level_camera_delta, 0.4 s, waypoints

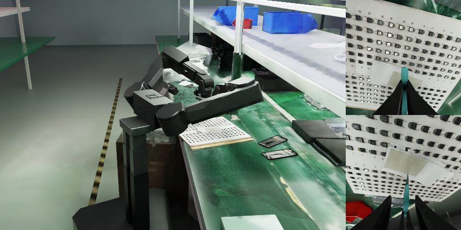R 230 670 1847, -18 94 29, -85 1 -53, 35. L 187 674 1907, 0 100 0, 85 -1 53, 6. Base. Camera 776, 0 34 94, 100 0 0

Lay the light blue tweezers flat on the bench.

R498508498499499500465 L501500501500499500494 B500500500
